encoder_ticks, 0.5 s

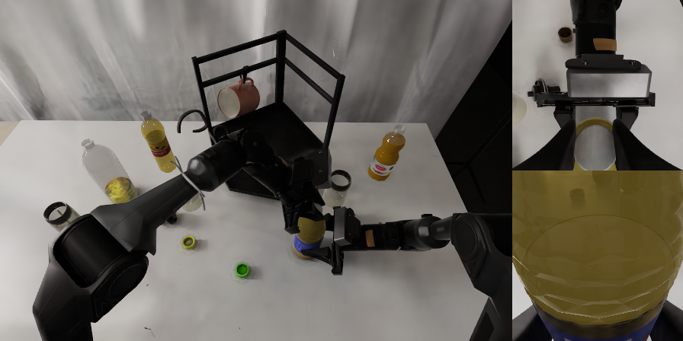R joints 3 118 -45 -91 -66 23, 309 -92 59, 13 90 -41, 99 -14 0, 64. L joints -39 114 -100 -42 62 76, 309 -95 199, -8 -65 -75, -99 14 -1, 29. Camera 2 1 717, 62 5 -79, 5 -100 -3
2087,3387,1536,1017,1295,2309,64,1609,3344,908,1576,2756,2912,29

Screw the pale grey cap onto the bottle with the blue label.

2082,3388,1536,1014,1293,2315,24,1610,3348,913,1582,2759,2912,57
